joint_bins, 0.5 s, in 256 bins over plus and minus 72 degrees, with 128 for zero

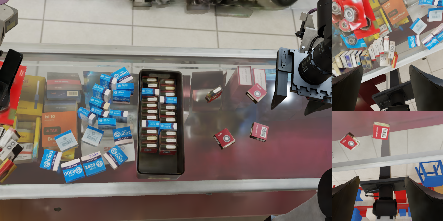R joints -10 98 94 -83 0 2, 280 -355 169, 4 0 -100, -19 -98 -1, 70. L joints -16 82 92 -75 4 9, 273 224 241, 39 -19 -90, -44 -90 0, 68. Camera -4 12 853, 36 -14 -92, -5 -99 13

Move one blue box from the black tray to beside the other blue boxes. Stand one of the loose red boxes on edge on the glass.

127 144 117 139 125 137 186 102 141 123 148 136 138 157
